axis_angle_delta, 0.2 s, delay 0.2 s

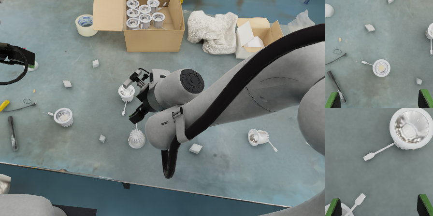R 423 72 86, 20 43 -88, 88 -47 -2, 86. L 347 361 386, 46 0 -89, 3 -100 1, 85. Camera 4 0 848, 49 -1 -87, 9 -99 7

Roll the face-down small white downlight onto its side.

right position: -4.7 -4.0 0.0; rotation: 0.63 -0.27 0.73 21.5; gripper: 8.5
